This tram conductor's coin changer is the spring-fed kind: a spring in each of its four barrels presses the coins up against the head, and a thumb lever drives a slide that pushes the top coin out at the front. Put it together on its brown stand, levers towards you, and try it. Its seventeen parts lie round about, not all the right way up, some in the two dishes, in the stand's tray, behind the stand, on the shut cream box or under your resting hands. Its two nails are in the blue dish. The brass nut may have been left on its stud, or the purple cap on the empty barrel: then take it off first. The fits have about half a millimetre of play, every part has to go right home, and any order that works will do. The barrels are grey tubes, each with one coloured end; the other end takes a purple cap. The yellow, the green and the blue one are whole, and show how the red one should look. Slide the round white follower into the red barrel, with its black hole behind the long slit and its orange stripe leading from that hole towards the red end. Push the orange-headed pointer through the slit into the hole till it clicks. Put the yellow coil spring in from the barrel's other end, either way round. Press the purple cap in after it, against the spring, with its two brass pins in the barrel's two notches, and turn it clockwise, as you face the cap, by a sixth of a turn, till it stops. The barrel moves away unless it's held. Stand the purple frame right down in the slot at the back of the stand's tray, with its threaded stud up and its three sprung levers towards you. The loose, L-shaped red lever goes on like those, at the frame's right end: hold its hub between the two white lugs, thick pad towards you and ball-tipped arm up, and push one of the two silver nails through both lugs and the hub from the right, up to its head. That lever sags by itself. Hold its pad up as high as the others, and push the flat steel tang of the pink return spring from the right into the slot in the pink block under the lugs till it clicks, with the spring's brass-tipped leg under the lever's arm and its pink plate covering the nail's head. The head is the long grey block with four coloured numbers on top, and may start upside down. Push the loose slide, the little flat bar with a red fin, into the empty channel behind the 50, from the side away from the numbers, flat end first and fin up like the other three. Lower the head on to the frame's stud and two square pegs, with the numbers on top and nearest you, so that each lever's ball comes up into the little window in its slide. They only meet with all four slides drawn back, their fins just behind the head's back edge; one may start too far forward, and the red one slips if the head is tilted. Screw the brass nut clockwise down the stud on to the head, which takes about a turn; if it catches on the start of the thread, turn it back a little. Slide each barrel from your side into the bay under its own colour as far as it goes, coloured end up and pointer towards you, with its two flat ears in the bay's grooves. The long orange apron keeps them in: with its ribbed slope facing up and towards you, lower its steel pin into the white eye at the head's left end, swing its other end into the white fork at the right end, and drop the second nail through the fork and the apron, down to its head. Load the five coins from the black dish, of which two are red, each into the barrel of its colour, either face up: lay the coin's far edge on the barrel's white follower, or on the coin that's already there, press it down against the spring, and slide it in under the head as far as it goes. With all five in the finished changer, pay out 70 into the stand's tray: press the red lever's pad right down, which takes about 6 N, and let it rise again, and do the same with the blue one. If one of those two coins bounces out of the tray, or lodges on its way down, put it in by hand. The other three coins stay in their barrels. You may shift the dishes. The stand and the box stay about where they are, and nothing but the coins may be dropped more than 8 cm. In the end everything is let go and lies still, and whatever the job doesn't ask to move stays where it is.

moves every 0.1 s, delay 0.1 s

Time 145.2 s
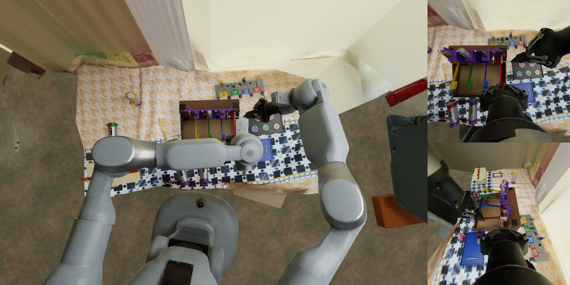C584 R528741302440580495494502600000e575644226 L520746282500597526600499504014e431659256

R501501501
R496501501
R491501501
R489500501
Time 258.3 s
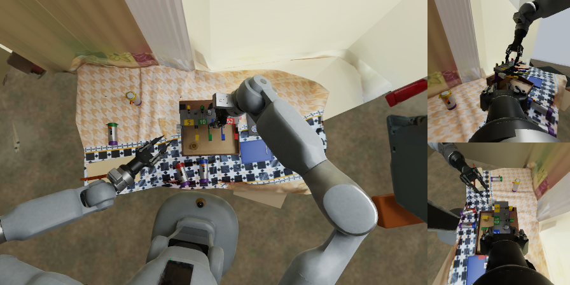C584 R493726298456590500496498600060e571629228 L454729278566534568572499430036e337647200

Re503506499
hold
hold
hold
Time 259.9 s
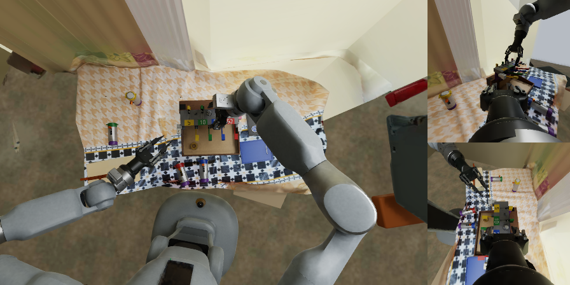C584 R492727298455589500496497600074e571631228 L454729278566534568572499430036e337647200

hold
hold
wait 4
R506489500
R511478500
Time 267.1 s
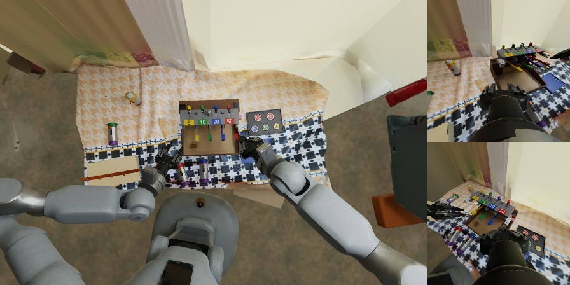C584 R521725283456570556579501561000e610638180 L465747274524570567596491475043e360666229

R529499496515492513500 L522523497483479505500
R532501496517491515500 L521524498484480505500
R531501498515493513500 L517520500487483505500
R529505498512495510500 L513518500489485504500
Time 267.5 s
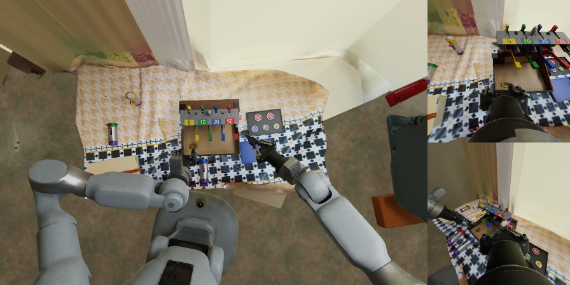C584 R531725281436545562570502571000e613641168 L473757271501585552600496504043e381677241

R518500500509496507500 L508513500492489503500e530490519
R515502501506497504500 L505507504496493502500e522484517
R507498502504498502500 L502503504498497501500
R504499503 L501501501
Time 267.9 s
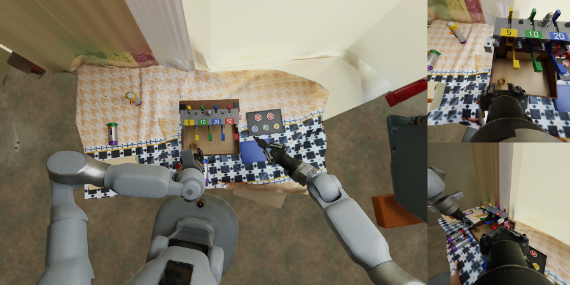C584 R536726280430535562567501575000e613644167 L475761271493590544599499516043e391676246

R499496502
R499496502
R499496502
R499496502
R499496501
R499496501
R499496502
R499496502
R500497502
R499497502
R499496501
R500496501
R500496502
R500497502 L501505503501499500500
R500497501 L502509505501497501500
R500496501 L501511506500496501500e512491508
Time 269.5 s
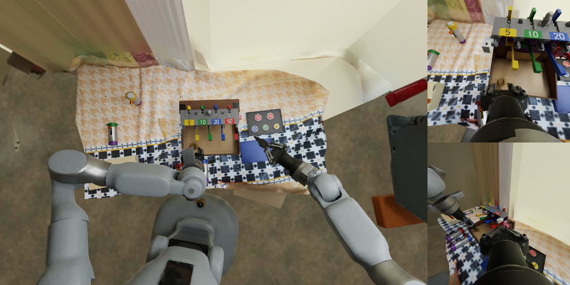C584 R536726280430534562566501575000e613644167 L476762272493589544598499517043e393674247

R500496502 L500509505500497500500e511485510
R500497502 L499504508501498500500
R499497501 L498505504
R500496501 L499506503e507487507
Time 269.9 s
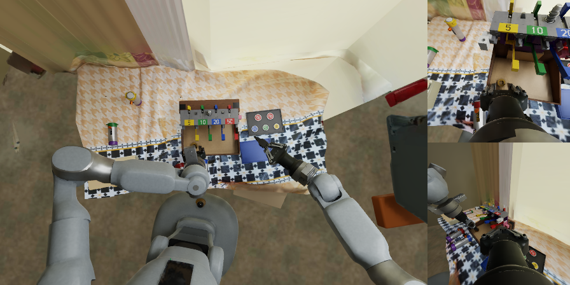C584 R536726280430534562566501575000e613644167 L476765274492589544598499520043e396671250

R500496502 L498507502e509483509
R500497502 L498503506
R500497501 L498504504
R500496501 L499503502500499501460
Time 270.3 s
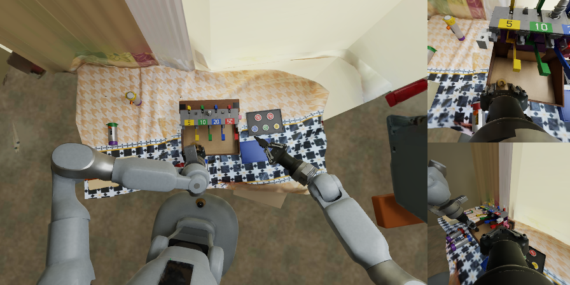C584 R536726280430534562566501575000e613644167 L476767275492589544598499520043e397667252

R499496502 L499501501500499501460e504493503
R500497502 L499501500500500500470e503493503
R500497501 L498501500500500500471
R500496501 L498501499500500500471
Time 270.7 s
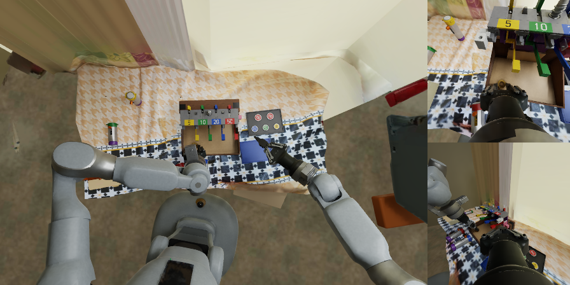C584 R536726280430534562566501575000e613644167 L476767275491589544598500520030e399666252

R500496501 L498501499500499500471
R500497502 L498501500
R499497502
R499496501
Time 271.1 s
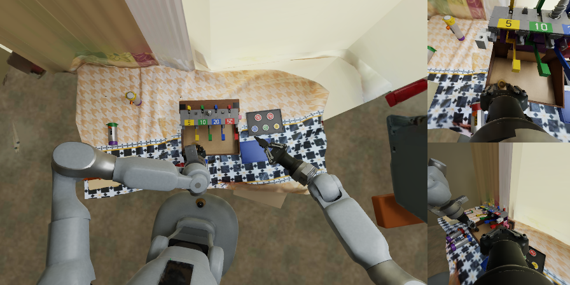C584 R536726280430534562566501575000e613644167 L476767275491589544598499521030e398665253

R500496501
R500496502
R500497502
R500497501
R500496501
R500496502
R500497502
R500497501
R500496501
R500496502
R500497502 L501489494
R499497501 L502478489
R500496501 L512461484501502499490
R500496502 L517450480501503499490e514465511
R500497502 L523450480501504498490e519461512
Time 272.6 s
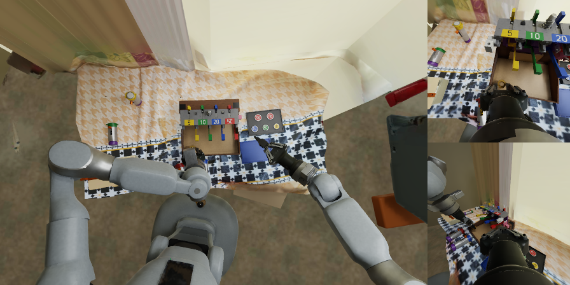C584 R536726280430534562566501575000e613644167 L477755268489590543597501522030e400659254

R500497501 L523452486502505499490
R500496501 L520452501501504499490
R500496502 L522445517501504498490
R500497502 L518446536502502499490e502456501
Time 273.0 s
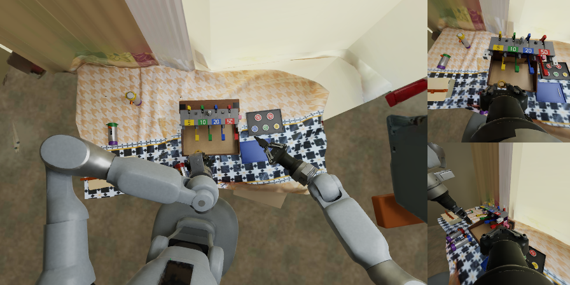C584 R536726280430534562566501575000e613644167 L484736267492590543598501517030e405645257

R499497501 L515451547e499463499
R500496501 L512455553502501499490
R500496502 L511458552
R500497502 L509464548502501498490
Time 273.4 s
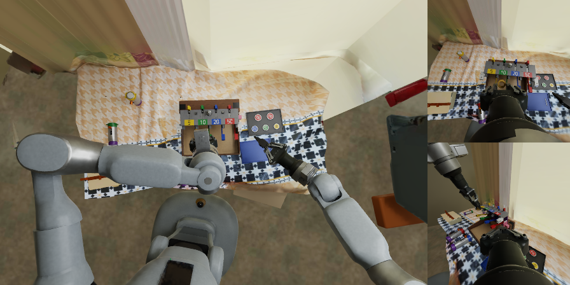C584 R536726280430534562566501575000e613644167 L488718286492589544599501516030e405633257

R500497501 L510470543
R500496501 L509482534501501499490
R500496502 L511489529
R500497502 L512505515501502500490
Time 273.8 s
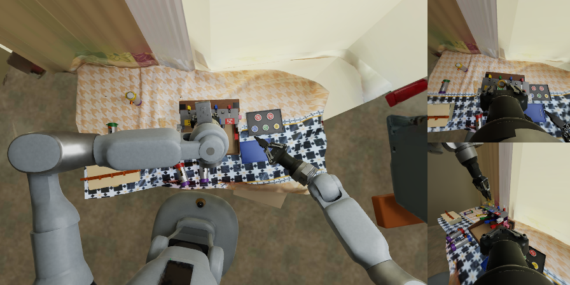C584 R536726280430534562566501575000e613644167 L490711301493589545599500514030e406631257

R499497501 L511517507501503500490
R500496501 L508520500500503500490
R500496502 L506514500e503512501
R500497502 L506504500
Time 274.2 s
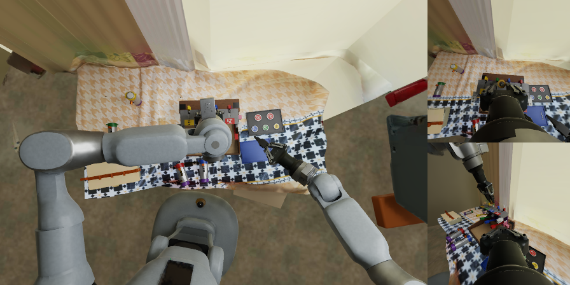C584 R536726280430534562566501575000e613644167 L492718303494589546599500513030e408633258

R500497501 L505500498
R500496501 L505497499
R500496502 L504497500
R500497502 L504497500
R499497501 L504497500
R500496501 L504497500
R500496502 L504497500
R500497502 L504497499
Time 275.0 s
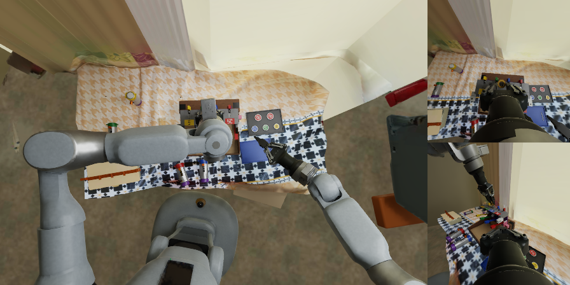C584 R536726280430534562566501575000e613644167 L493719303494589545599500512030e408635258

R500497501 L502498500
R500496501 L501498500
R500496502
R500497502
R499497501
R500496501
R500496502
R500497502
R500497501
R500496501
R500496502
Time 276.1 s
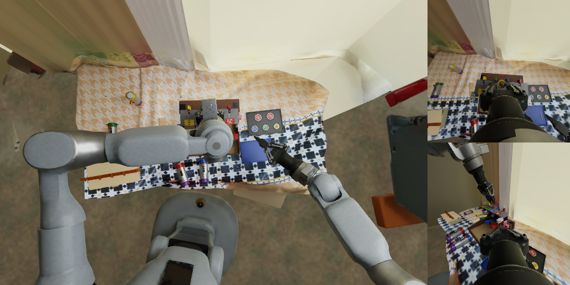C584 R536726280430534562567501575000e613644167 L493718303495589546599500512030e408635258

R500497502
R499497501 L501502500501501500505
R500496501 L501504500
R500496502 L499506499
R500497502 L498508500
R499497501 L498509499
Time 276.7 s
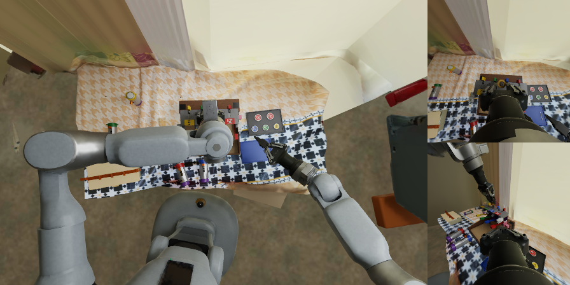C584 R536726280430534562567501575000e613644167 L494719303496588547599499510030e408635258

R500496501 L498509499
R500496502 L499508500
R500497502 L498508500
R500497501 L498506500
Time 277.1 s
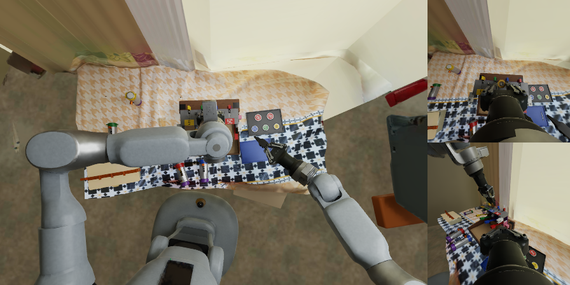C584 R536726280430534562567501575000e613644167 L494721303496588547599499510030e408636258

R500496501 L499504499
R499496501 L499504499
R500497502 L499504499
R500497502 L499504499
R500496501 L499504499
R499496501 L499504499
R500497502 L499504499
R500497502 L499504499
R500496501 L499504499
R499496501 L499504498
R499497502 L499504498
R499497501 L499504498
R500496501 L499504498499500501514
R500496502 L499504498499500501508
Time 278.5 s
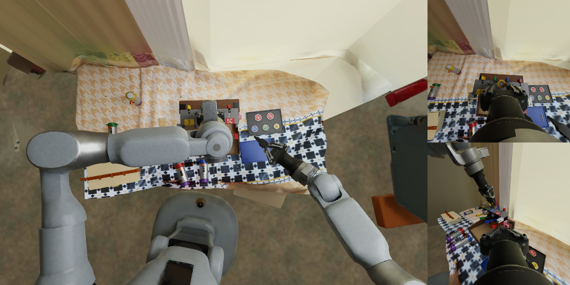C584 R536726280430534562567501575000e613644167 L494721303495588547599500511033e409636258

R500497502 L499502499
R500497501
R500496501
R499496501
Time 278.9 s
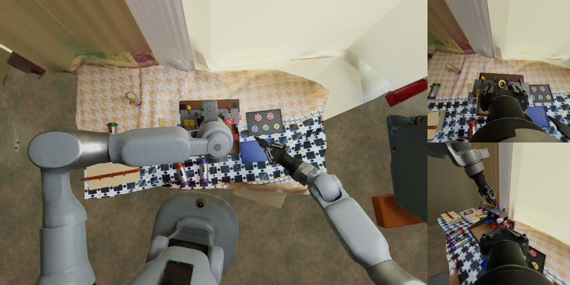C584 R536726280430534562567501575000e613644167 L494722303495588546599500511038e409636258

R500497502
R500497502
R500496501
R500496501
R500497502
R499497501
R499496501
R500496502
R500497502
R500497501
R500496501
R500496501
R500497502
R499497502 L500499500504501500500
R499496501 L499499499508503501500
R500496501 L500500496507503501500
R500497502 L501499497505502500500
R500497502 L501498499503501500494
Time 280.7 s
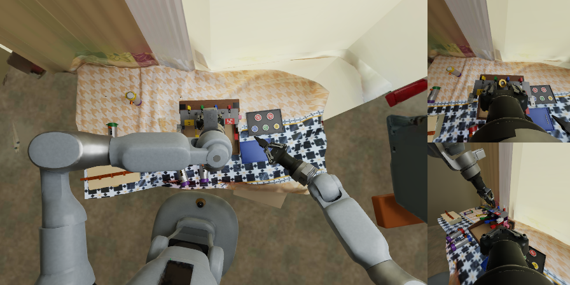C584 R536726280430534562566501575000e613644167 L493722303495584555600501508038e409636258

R500496501 L501499499501501500494e500493500
R500496501 L500499501500501500488e500493500
R500497502 L500499501500500500488
R500497502 L499500500500500500488
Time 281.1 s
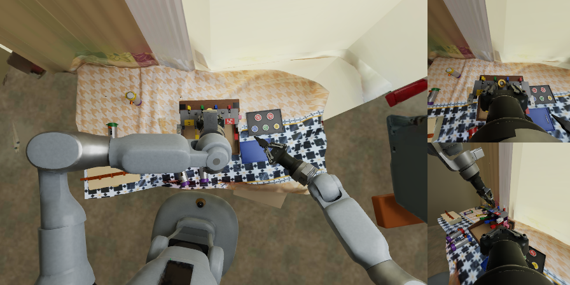C584 R536726280430534562566501575000e613644167 L494721303496583555600501507032e409634258

R500496501 L499500500500500500494
R500496501 L500500500500500500494
R499497501 L500500500500508500494
R500497502 L500500500500516500504
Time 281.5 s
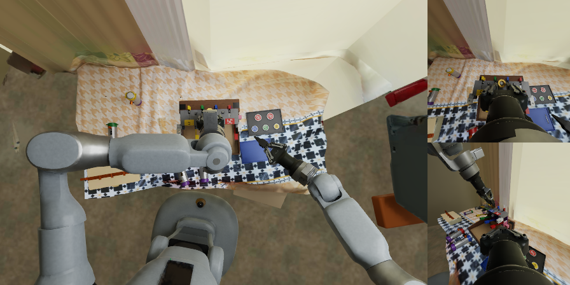C584 R536726280430534562567501575000e613644167 L494722303498583555600501503032e406634257

R500497502 L499500500500520500500
R500496501 L499501499500523500500
R499496501 L499501499500524500500
R499497501 L499501498500524501500
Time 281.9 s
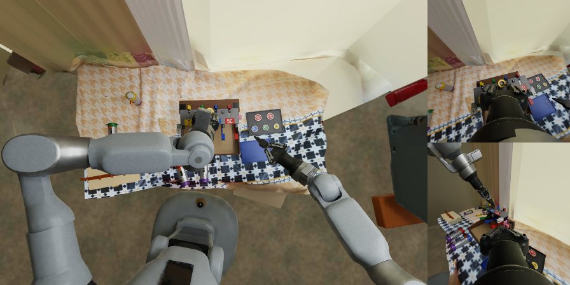C584 R536726280430534562567501575000e613644167 L494721303516583553595501470032e396632255

R499497501 L499501498500524501500
R500497502 L499502498500523501500e474501491
R500496502 L499502499500523501500e477500491
R499496501 L498503499499523500500
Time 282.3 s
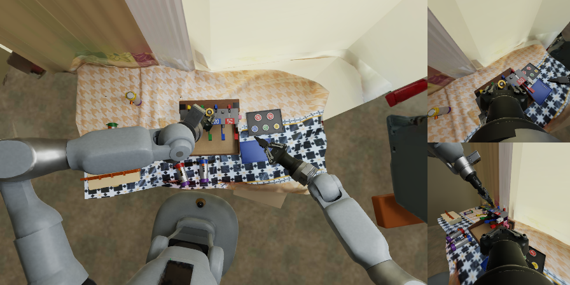C584 R536726280430534562567501575000e613644167 L495721303532583545579503438033e386631251

R499497501 L498503499499523500500
R500497501 L498502500499523501500e492486494
R500497502 L497502501499523501500e498481496
R500497502 L497502501499523501500
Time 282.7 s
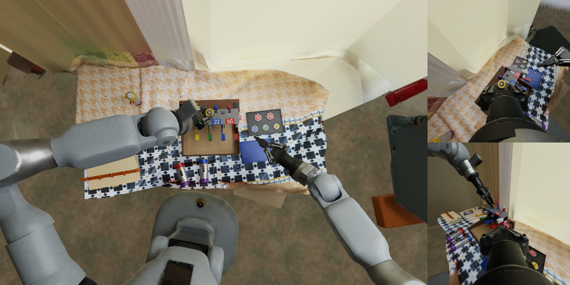C584 R536726280430534562566501575000e613644167 L495721302546584530551502414033e381628249

R500496501 L497502502500522501500
R500496501 L498502502500522501500
R500497501 L498502502500523501500e518480503
R500497501 L498502503500523501500e522480505
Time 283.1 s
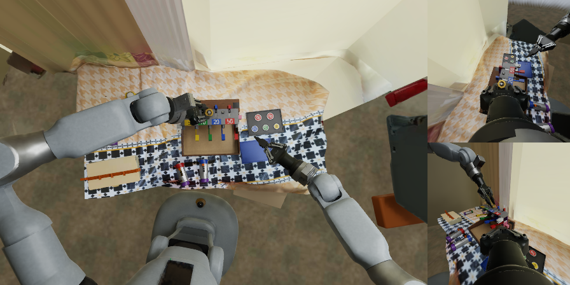C584 R536726280430534562567501575000e613644167 L495722302553584512519502402032e384623249

R500497502 L497502503500523502500
R499496502 L498502503500523501500
R500496501 L498502504500523501500
R500497501 L498502504500522501500
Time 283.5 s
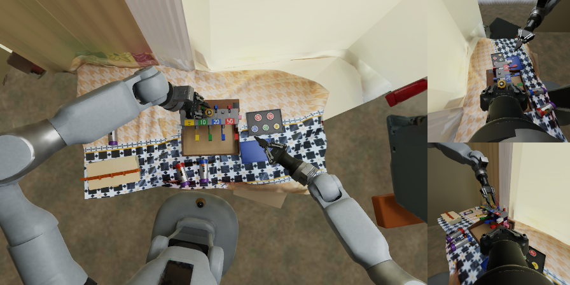C584 R536726280430534562567501575000e613644167 L495722301553585493483502402033e394619252

R500497501 L498502504500522501500
R499496502 L499502504500523501500
R499496501 L499502504501521501500e526519509
R500497501 L499502505501519501500e524520507
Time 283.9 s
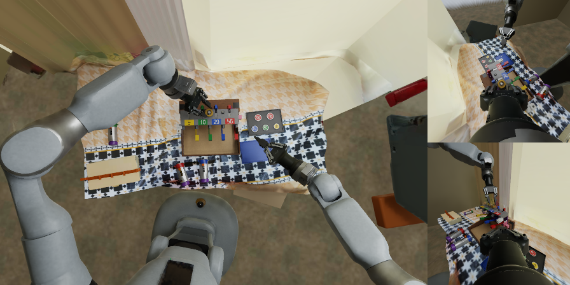C584 R536726280430534562567501575000e613644167 L495722301546585476450502413032e405623256

R500497501 L499501504500514500500
R500497502 L499501505500509500500
R500497502 L499502504500504500500
R500496501 L500502503
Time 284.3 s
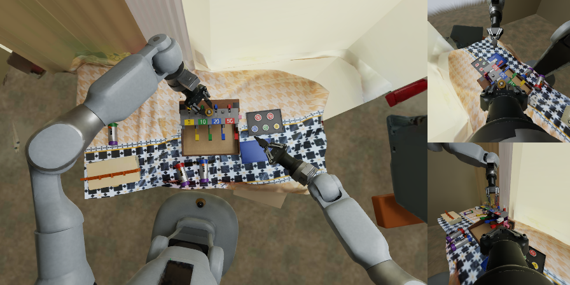C584 R536726280430534562567501575000e613644167 L495722301542585468438501422032e411628257

R500496501 L500501503
R500497501 L500501502
R499497501 L500502502
R500497502 L500501502
R500497502 L500501502
R499496501 L500502502
R499496501 L500502502
R500497501 L500501502
R500497501 L500501502
R500497502 L500502502
R500497502 L500502502
R500496501 L500501502501500500514
R499496501 L500501502501500500512
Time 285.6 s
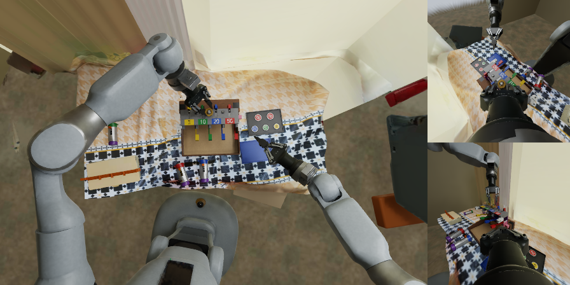C584 R536726280430534562567501575000e613644167 L495722302542585468438501422035e412628257

R499497501 L500501501500500500508
R499497501
R500497502
R500497501
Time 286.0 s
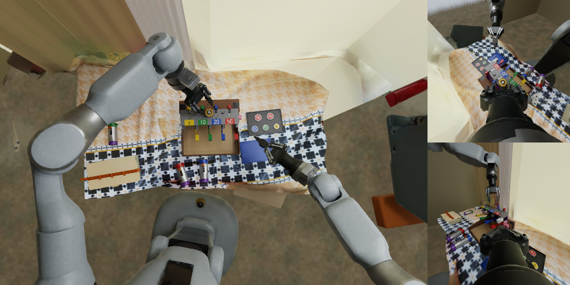C584 R536726280430534562567501575000e613644167 L495722303542585469438502421043e412628257

R499496501
R499496501
R500497501
R500497502 L500498499500492500500
R500497502 L501496499499483499500
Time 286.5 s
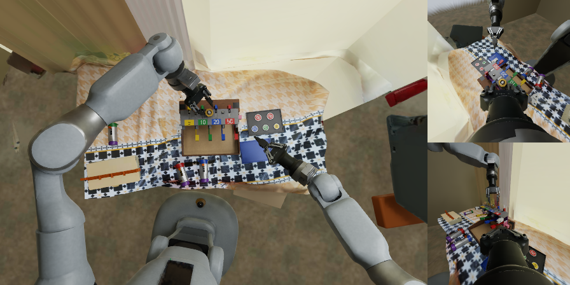C584 R536726280430534562566501575000e613644167 L495723302543585471442502419043e409627257

R500497501 L499494497499475499500
R500497501 L500495496499470500500
R500497502 L501495493500470499500
R500497502 L502496493500470499500e458502488
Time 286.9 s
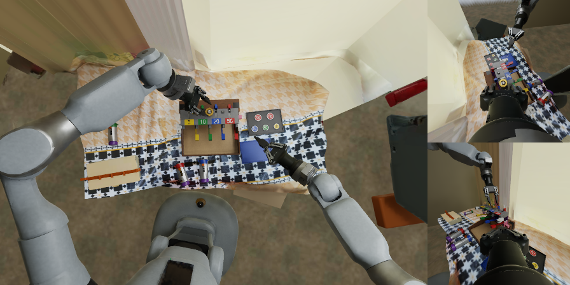C584 R536726280430534562566501575000e613644167 L494721304552585492482501402043e395623253

R500497501 L503497493500470499500e464508489
R500497501 L504497493500470499500
R500497501 L503497494500470499500
R500497502 L502498494500470499500
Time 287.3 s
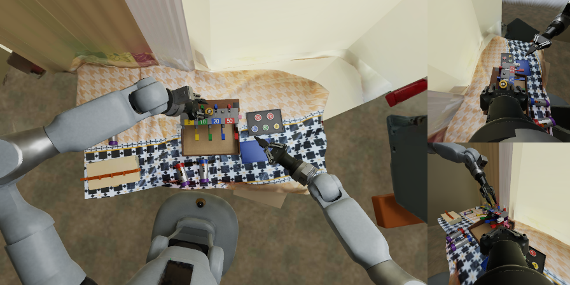C584 R536726280430534562566501575000e613644167 L495720304551584517530501405044e383626249

R500497502 L502500494500470499500e497501499
R500497501 L501501494500470500500e506499502
R500497501 L500503495501471501500
R499497501 L502504495501471500500
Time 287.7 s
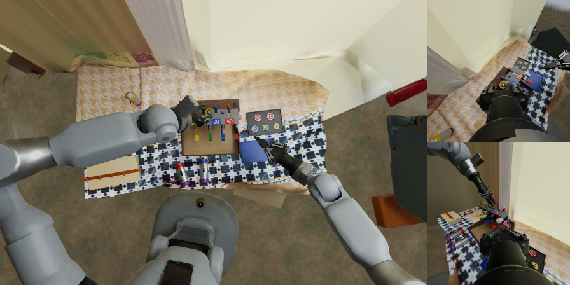C584 R536726280430534562567501575000e613644167 L494720305538584540571501430044e383628250

R500497501 L502506495500476500500
R500497501 L502505496500480500500
R500497501 L501503499500485500500
R500497501 L501503498500491500500
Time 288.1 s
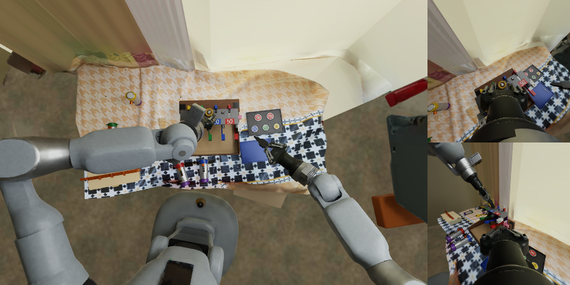C584 R536726280430534562566501575000e613644167 L495723303524584549589501455044e390630253

R500497501 L500501500500496500494
R499498501 L500500500500499500494
L500499501500500500488
L500499500500500500488
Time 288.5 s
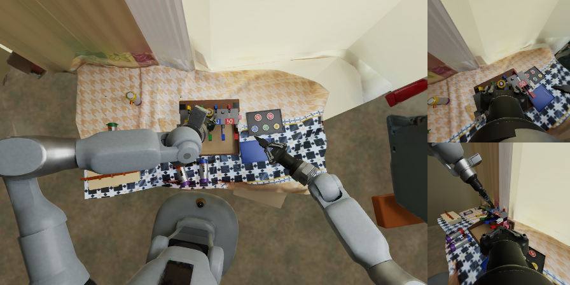C584 R536725281430534562566500575000e613644167 L495723303522583550591501458036e392630254

L499499500500500500488
L500499500500500500488
L500499500500500500494
L500499500500500500494
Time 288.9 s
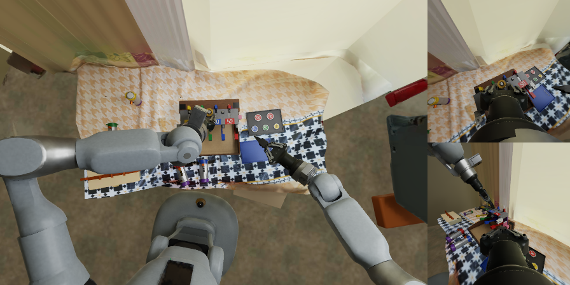C584 R536725281430534562566500575000e613644167 L494723304522583550591501458033e391630253

L500500499500508500494
L500500499500516500504
L499501499499521500500
L499501499500523501500
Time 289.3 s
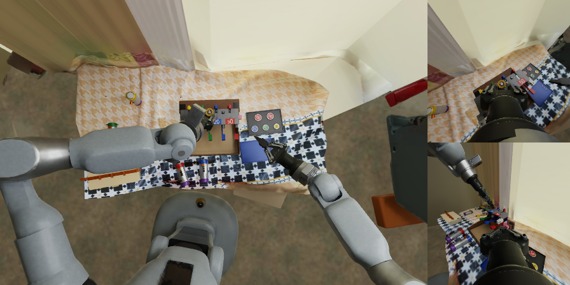C584 R536725281430534562566500575000e613644167 L495723303532583545580501440033e387630252

L499500499500523500500
L498500499499523500500
L498500500499523501500e497482496
L498501500499523501500e504477497
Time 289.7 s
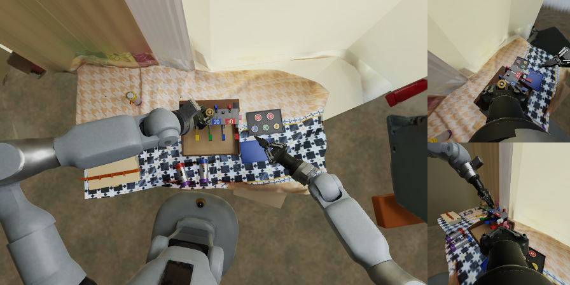C584 R536725281430534562566500575000e613644167 L496723303546584531554501416033e382628249

L497501500500523501500
L497501501500523501500
L497501501499523501500
L497501501499523501500e520485504
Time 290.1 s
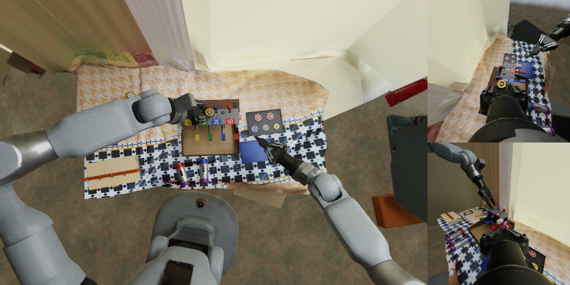C584 R536725281430534562566500575000e613644167 L496723302553584513520502402033e386622250

L497501502499523501500e523487505
L496501502500523501500
L496501502500523501500
L497500503500523501500
